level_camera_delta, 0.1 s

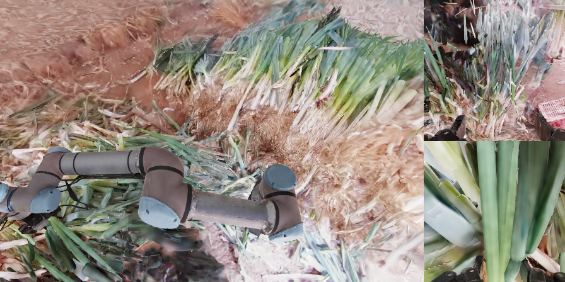R -646 911 279, -4 100 5, -59 2 -81, 48. L -553 507 -253, -44 85 27, -52 0 -85, 88. Camera 1361, 0 80 60, 100 0 0

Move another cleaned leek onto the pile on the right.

R499501503500500500499 L500500500500500500501
